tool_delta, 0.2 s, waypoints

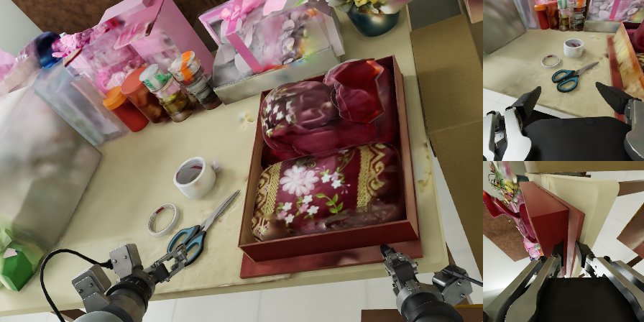R -117 684 401, -27 41 87, -7 89 -44, 24. L -524 607 482, -14 57 81, 98 0 18, 97. Camera 705, -36 63 69, 87 50 0

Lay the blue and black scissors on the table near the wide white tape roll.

R498505492499500500499 L500500500500500500499
